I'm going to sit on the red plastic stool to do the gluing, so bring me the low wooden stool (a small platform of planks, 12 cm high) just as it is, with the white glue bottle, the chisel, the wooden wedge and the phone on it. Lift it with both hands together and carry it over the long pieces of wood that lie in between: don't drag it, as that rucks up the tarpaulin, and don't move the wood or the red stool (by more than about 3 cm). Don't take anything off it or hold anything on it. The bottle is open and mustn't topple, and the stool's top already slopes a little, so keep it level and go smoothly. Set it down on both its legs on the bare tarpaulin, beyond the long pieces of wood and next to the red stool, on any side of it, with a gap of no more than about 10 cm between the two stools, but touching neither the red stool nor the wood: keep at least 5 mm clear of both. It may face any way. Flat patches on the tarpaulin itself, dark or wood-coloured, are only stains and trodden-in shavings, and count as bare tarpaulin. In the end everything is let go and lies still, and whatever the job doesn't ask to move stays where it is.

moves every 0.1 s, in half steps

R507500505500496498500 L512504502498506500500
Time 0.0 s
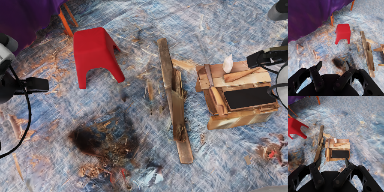C560 R574621341497589545600499509089e575568191 L417619326497589546600499509089e452569180

R513500508498490498500 L523508507498514502500
R531502519497478496500 L554518512497530505500
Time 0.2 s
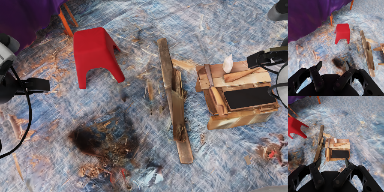C560 R574621341497589545600499509089e575568191 L417619326497589546600499508089e452569180

R547500529495468495500 L582526520495544505500
R568500546495456493500 L611538525495560505500
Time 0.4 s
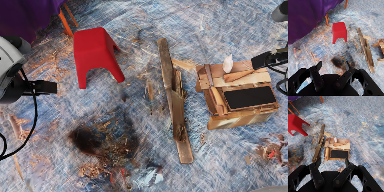C560 R577622342494590543598498518089e577566193 L424621327501589545600501495089e448568179

R581502562493448491500 L630544528495568505500
R591508575493442491500 L642552531497574505500
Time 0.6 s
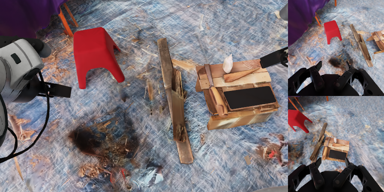C560 R582623345489590541595497531089e582563198 L433624328507590543598503478089e441567180

R596514582492440489500 L646558530498576502500
R599522588494438489493 L652566527502576500495
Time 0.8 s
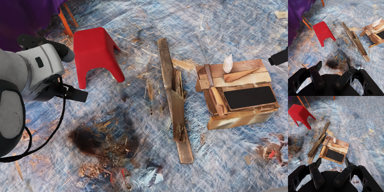C560 R588624349484591538589497545089e587559205 L444628330513590540592504460089e434564183

R601528592494436489493 L656570524503576495495
R604536593496436490492 L659578520505574493494
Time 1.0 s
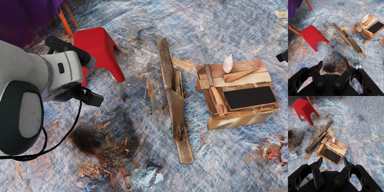C560 R595626355479591535581496559082e592554213 L456633331521590538582504443084e427561188

R604544595497436492500 L663582517505574491500
R597554592497438494495 L662588513506570489500
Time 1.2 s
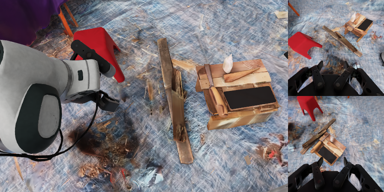C560 R602631361475592531571495571079e597551223 L468639331530589535570504429082e421557195

R591560591496440499500 L660590512506566489500
R582566584496442501495 L651594509508558487500
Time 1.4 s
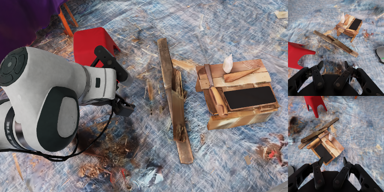C560 R608636366470591527560496580077e600549234 L480645331539587531557503418082e415552206

R577570581498444500500 L645596510508554487500
R568570572498450502500 L631596510506546487500
